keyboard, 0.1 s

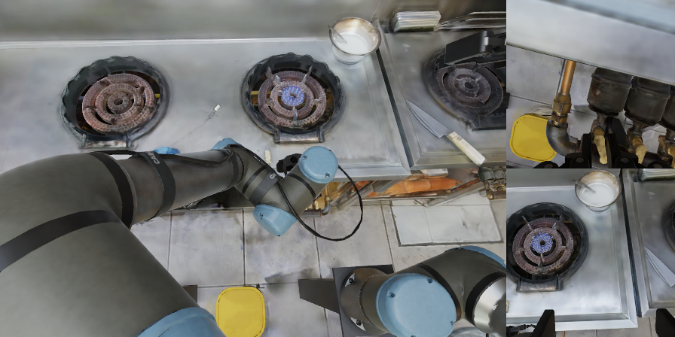R 359 336 326, -1 87 49, 100 0 2, 88. L 137 789 200, 0 100 0, 96 0 29, 16. Camera 766, 2 93 37, 100 -2 0

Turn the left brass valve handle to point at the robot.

L> a1 e4 x1
